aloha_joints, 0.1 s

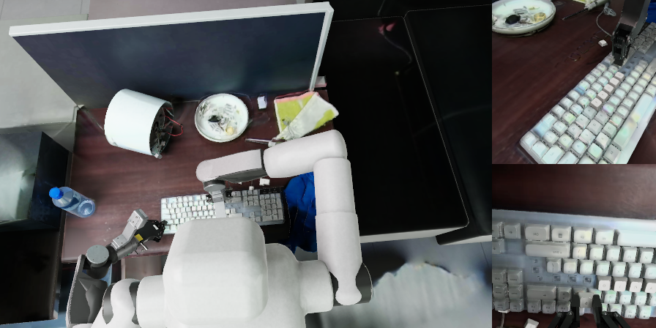R joints 89 6 -116 -94 -3 -6 64, 303 48 49, 0 0 -100, -6 100 0, 14. L joints 54 34 -22 -118 -10 8 -48, 246 250 33, 49 -57 -65, -76 -65 0, 0. Camera 5 -33 1188, 35 -2 -94, -9 -100 -2
[0.945, 0.596, -0.387, -2.064, -0.173, 0.145, -0.839, 0.00, 1.562, 0.111, -2.027, -1.634, -0.060, -0.105, 1.111, 0.20]

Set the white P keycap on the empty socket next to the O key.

[0.945, 0.596, -0.387, -2.064, -0.173, 0.145, -0.839, 0.00, 1.584, 0.095, -2.050, -1.659, -0.020, -0.043, 1.089, 0.14]
